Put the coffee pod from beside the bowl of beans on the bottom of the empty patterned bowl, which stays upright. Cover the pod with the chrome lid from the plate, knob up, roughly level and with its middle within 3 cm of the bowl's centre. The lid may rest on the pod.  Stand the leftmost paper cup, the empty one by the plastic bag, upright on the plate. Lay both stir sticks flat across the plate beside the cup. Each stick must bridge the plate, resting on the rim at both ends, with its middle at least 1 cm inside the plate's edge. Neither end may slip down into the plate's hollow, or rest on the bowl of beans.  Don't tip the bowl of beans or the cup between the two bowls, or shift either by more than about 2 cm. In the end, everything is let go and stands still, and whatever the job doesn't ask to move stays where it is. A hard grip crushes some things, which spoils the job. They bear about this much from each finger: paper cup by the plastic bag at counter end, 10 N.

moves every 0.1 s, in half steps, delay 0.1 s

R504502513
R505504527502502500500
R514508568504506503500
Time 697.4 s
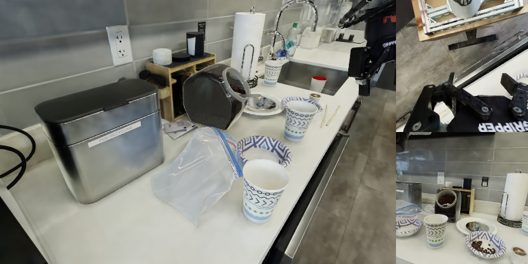C533 R601548360522595478404517475088e639454273

R522512608506510503500
R533518647507516503500
R539522670509520504500
R540528683509524504500
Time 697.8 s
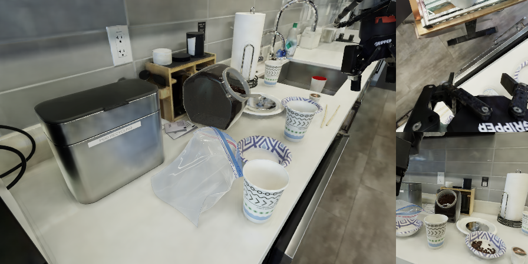C533 R604550375517597481402514483088e637453281

R540530687511526504500
R540532687511528504500
R538534686513530505500
R536538684515534505500
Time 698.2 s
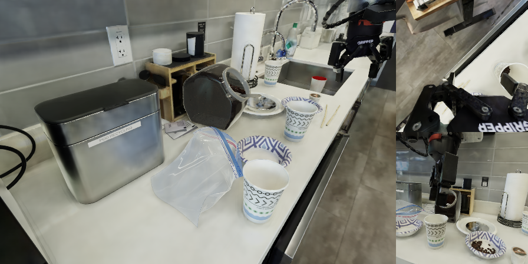C533 R610555400511598485401511497088e632452298

R534540684515534507500
R531544681515534509500
R527548680515534509500
R525554680514534511500
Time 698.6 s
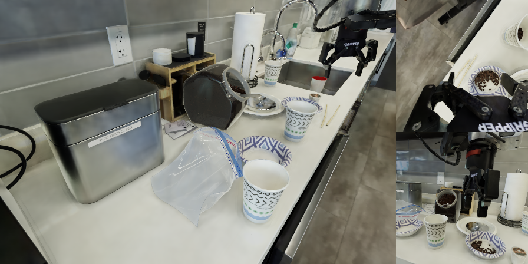C533 R616561423507599492401508514088e630456316

R525562678512532510500
R525572670513528509500
R524582663511526508500
R519586636507518505500
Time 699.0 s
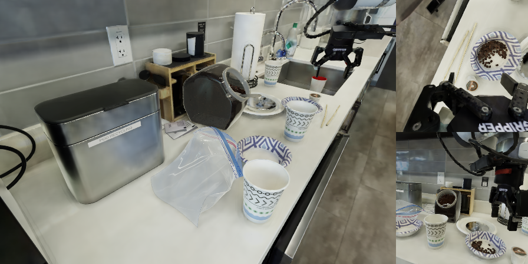C533 R620571445502600498404503527088e628464333

R513586610505512505500
R505566578504508503500
R502548555504504503500
R499522538
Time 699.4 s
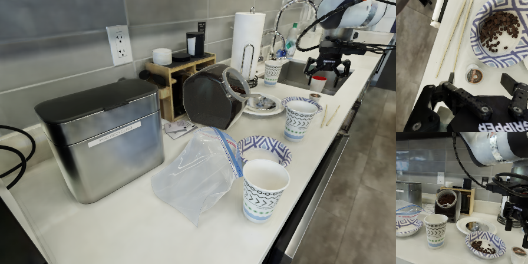C533 R622583456502600498405502530088e627472345

R499504528503504505500
R498494522503504505500
R499492518503504505500
R501494516
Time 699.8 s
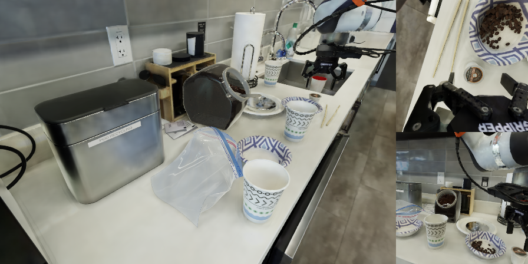C533 R622584458502600499405502531088e627474347

R501496515
R502498513
R500500508
R499500504
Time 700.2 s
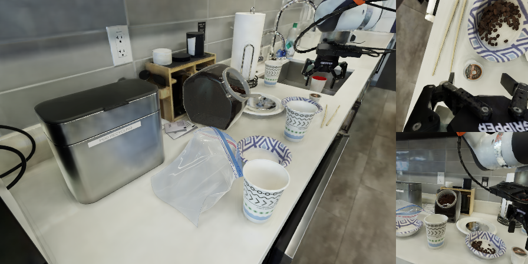C533 R622584459500600500405500532088e627474348

hold
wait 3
R500514502
R503530505
R505556507
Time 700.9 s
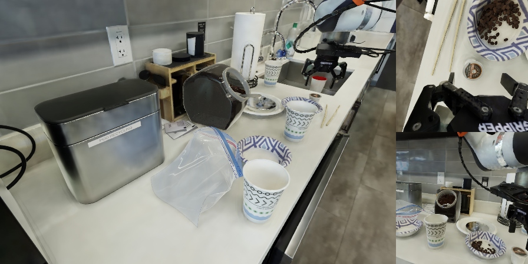C533 R622585460500600499405500533088e627475349

R506576509
R505574507
R503562507
R501536504
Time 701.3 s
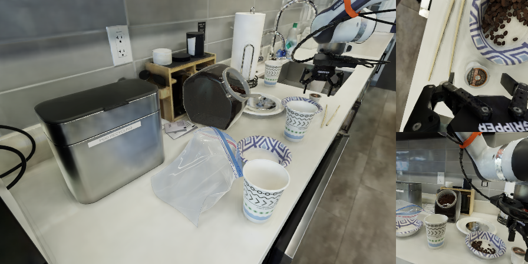C533 R623595460500600499406501533088e627478352

R501512504
R499498504
R499494504
R500496502502496500460
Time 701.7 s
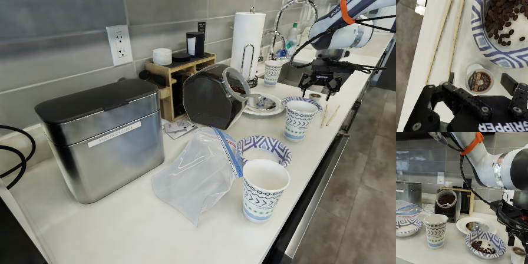C533 R623597461500600499406501533088e627480353

R500498500502496500460
R500498500502498500460
R500498498500498500460
R498498498500500500460
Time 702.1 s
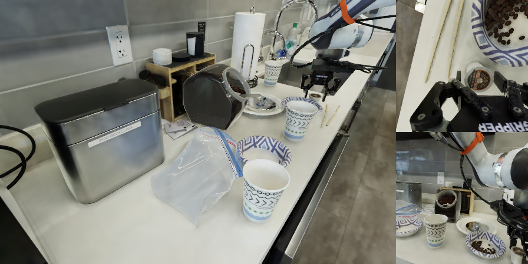C533 R623597461500600500405500532057e627480353

R499498496500500500460
R499500496500500500460
R499500496500500500460
R501500496500500500460
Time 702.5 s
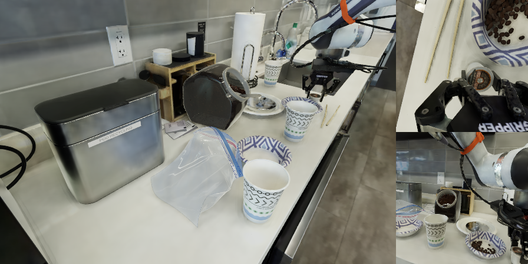C533 R623597461500600500405500532050e627480353

R501500496
R501500496
R501500496
R501500496
R501482496
R501466496
R501436496
R501408494
R502412488
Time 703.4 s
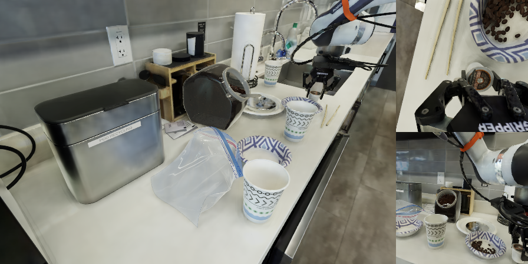C533 R623592462500600502405499532050e627478351

R503424486
R504452489494500499490
R506478489494500497490
R506494491494500497490
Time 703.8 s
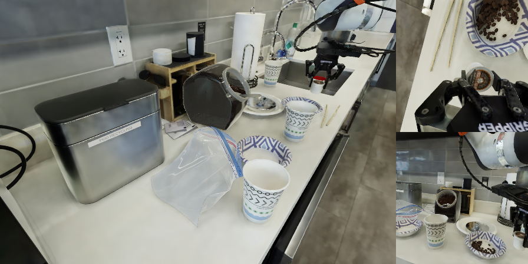C533 R622582462499600502405498532050e627474348

R506498491493500497490
R506498491493500497490
R505498493494500497490
R507496497
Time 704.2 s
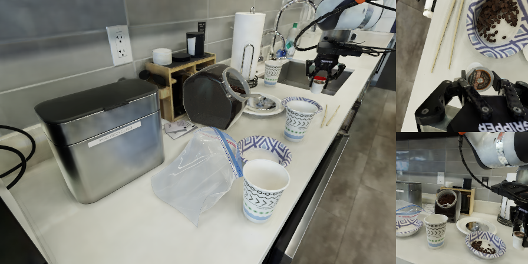C533 R622583460499600501405499532050e628474348

R506496501
R506494503
R505496505
R505498505
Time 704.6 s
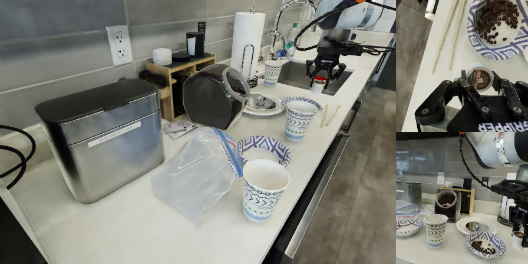C533 R623582460499600500405500532050e628474348

R504500503
R504502503
R502504502
R500504502
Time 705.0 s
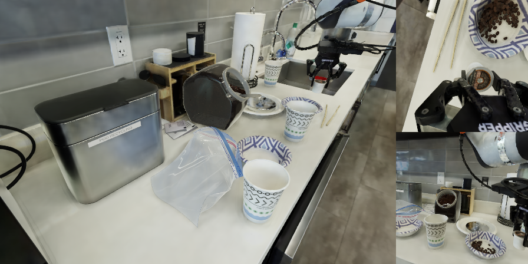C533 R623582460500600500405500531050e628474348

R498504502
R498504502
R498504502
R498504502
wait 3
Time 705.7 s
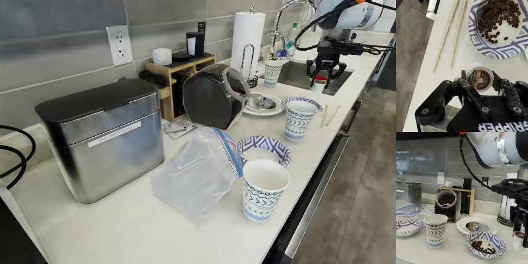C533 R623582460500600499405500532050e627474348

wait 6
R492492490
R483484481
R457464449
R436444419500498500490
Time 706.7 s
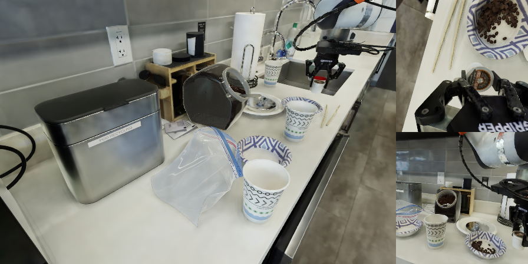C533 R621582460501600500405501532050e626473346

R414428384500496502490
R401420355500494502490
R399422338498492502490
R399428328498492502490
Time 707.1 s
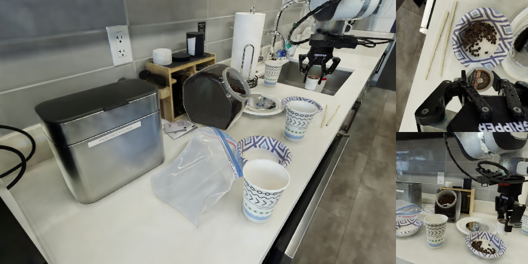C533 R606572449500600500404500530050e624466336

R399440324498492502490
R402450322498492500490
R404460323498492500490
R405466325498492500490
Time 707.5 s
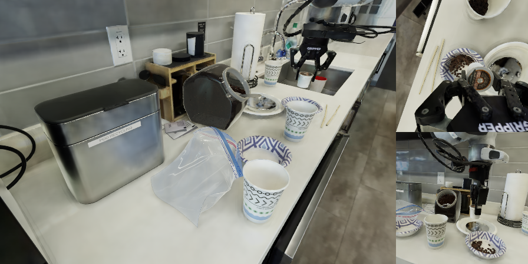C533 R588564428500600500403500526050e624458321

R407476327500492500490
R408482330500490498490
R408494332500490498490
R409502336500492498490
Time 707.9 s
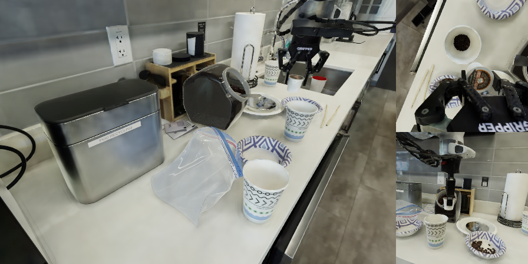C533 R571561407500600499402500521050e625454308

R410518340502492500490
R411530347502494500490
R414556355502494502490
R416576364
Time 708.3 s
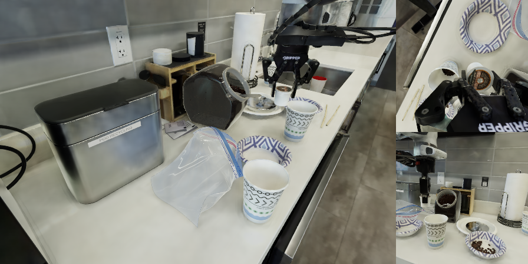C533 R555563385502600499401502516050e624453301

R432606385
R447628406
R469636439
R486634465
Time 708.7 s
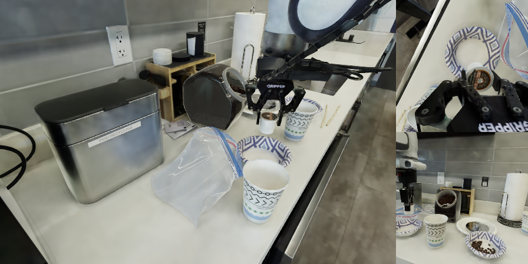C533 R544578370501600500401501515050e621453302

R499612485
R503592494
R503566496
R507550497
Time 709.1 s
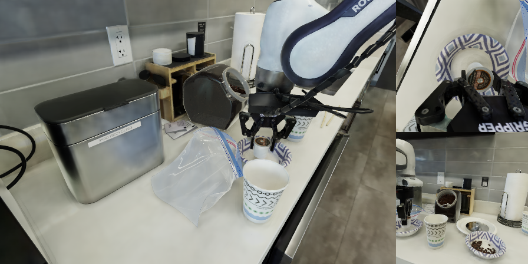C533 R543593369501600498401501516050e615456310

R509530498
R509516498
R511508498
R511508498
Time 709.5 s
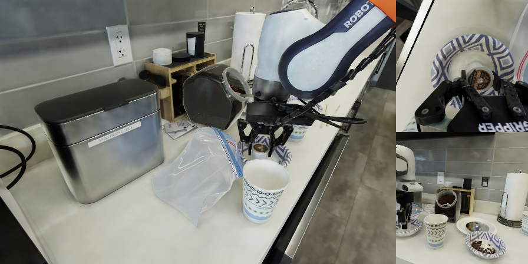C533 R543596368501600498401501516050e614457312

R511508498
R511508498
R511508496
R513508496
R513506496
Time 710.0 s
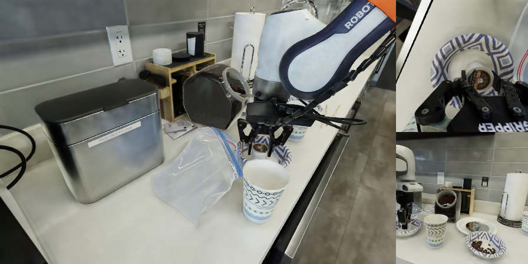C533 R543596369500600499401500516050e614457312

R513506496
R511506496
R511506496
R511506496
R511506496500498498519
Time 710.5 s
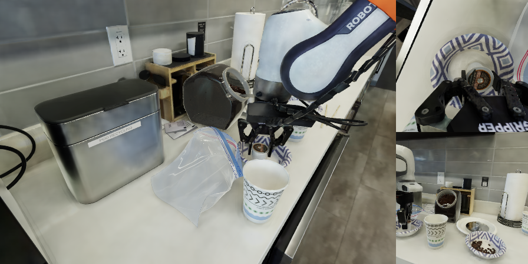C533 R543596369500600500401500516050e614457312

R511506496500498498519
R511506496500498498519
R507504497500500500512
hold
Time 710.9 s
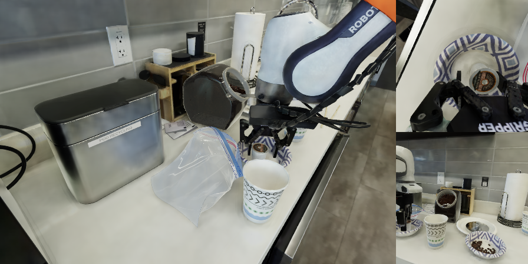C533 R545598368501600500401501515069e614457312

R494494499
R494494499
R494494499
R496494501
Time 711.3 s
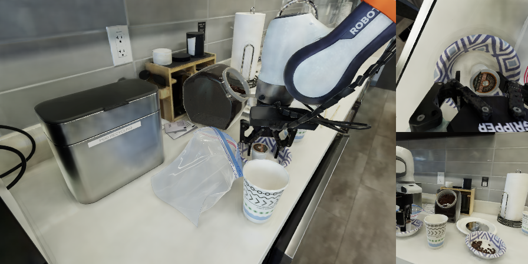C533 R544598368501600500401501515069e614457312

R498494502
R498496502
R498496502
R498482502
R498468502
R502434502
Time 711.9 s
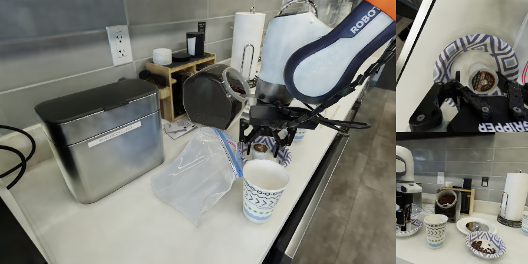C533 R544596369500600501401500515069e615456310

R508406502
R523376517496496497500
R536358533494492499500
R555364563494488499500
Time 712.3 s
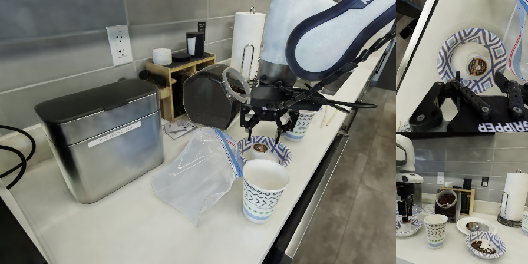C533 R545582372500600502401500516069e620454304

R569378586494486501500
R575406608492484500500
R575428620490482500500
R567450631490480500500
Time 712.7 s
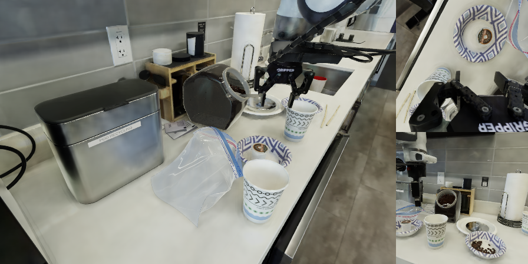C533 R556564388500600504401500511069e625452300

R557464641490480500500
R542484651490478500500
R532498661490478498500
R519516669490478498500
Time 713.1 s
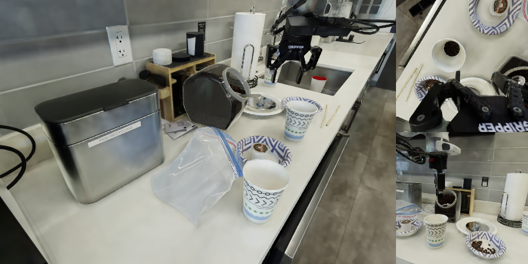C533 R566557410499600504400499503069e624454309

R512528673491478496500
R501548675491480496500
R495562676491480494500
R489584665491482494500
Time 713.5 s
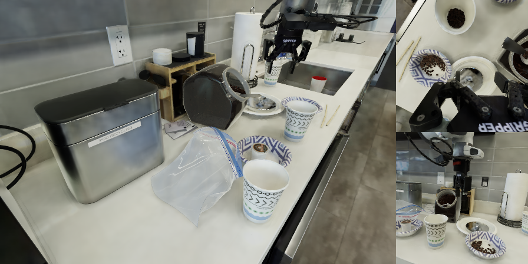C533 R568560433498600503400498496069e619461327

R485602654493484495500
R485612619493486495500
R487614589493488495500
R491590557495490493500
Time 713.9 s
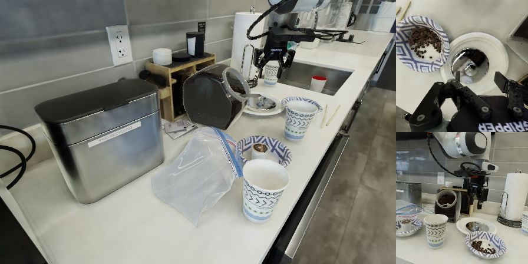C533 R566574451498600501400498493069e614473343

R493566537497492493500
R495536524499492496500
R497518518501492496500
R498510512501492496500
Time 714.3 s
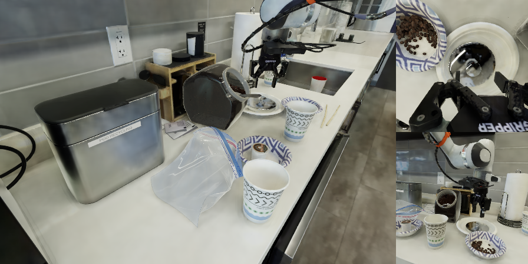C533 R566581455498600499400498493069e612479349

R498508510501492496500
R501512506499492496500
R501512506499492496500
R501512504499494496500
